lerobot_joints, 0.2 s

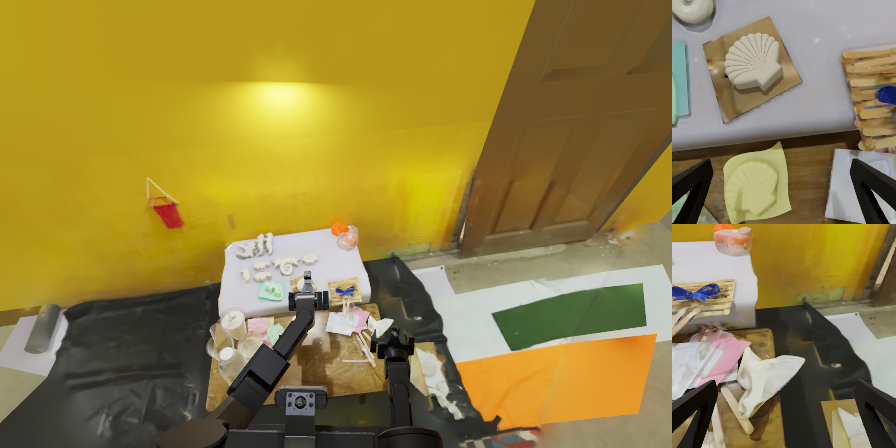R joints 4 6 -2 -104 -5 1 32, 448 -242 115, 93 -1 -36, 0 -100 1, 99. L joints 37 2 -35 71 10 36 -71, 576 50 116, 56 2 -83, 4 -100 1, 98. Camera -98 -68 1204, 71 2 -71, 1 -100 -1
{"right_j1.pos": 3.7, "right_j2.pos": 5.6, "right_j3.pos": -2.3, "right_j4.pos": -104.2, "right_j5.pos": -5.3, "right_j6.pos": 0.8, "right_j7.pos": 31.7, "right_grip.pos": 99, "left_j1.pos": 36.5, "left_j2.pos": 1.6, "left_j3.pos": -35.0, "left_j4.pos": 71.0, "left_j5.pos": 10.3, "left_j6.pos": 36.2, "left_j7.pos": -71.0, "left_grip.pos": 98}

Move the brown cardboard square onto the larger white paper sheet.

{"right_j1.pos": 3.7, "right_j2.pos": 5.6, "right_j3.pos": -2.3, "right_j4.pos": -104.2, "right_j5.pos": -5.3, "right_j6.pos": 0.8, "right_j7.pos": 31.7, "right_grip.pos": 99, "left_j1.pos": 39.5, "left_j2.pos": 3.0, "left_j3.pos": -34.5, "left_j4.pos": 63.5, "left_j5.pos": 14.0, "left_j6.pos": 38.0, "left_j7.pos": -64.9, "left_grip.pos": 100}
